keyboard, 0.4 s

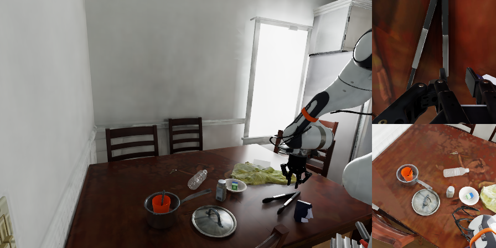R 540 479 834, 0 100 2, 62 2 -78, 32. Camera 601, 1 22 98, 100 -3 0

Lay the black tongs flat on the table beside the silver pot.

> d1 f5 w7 q1 x1
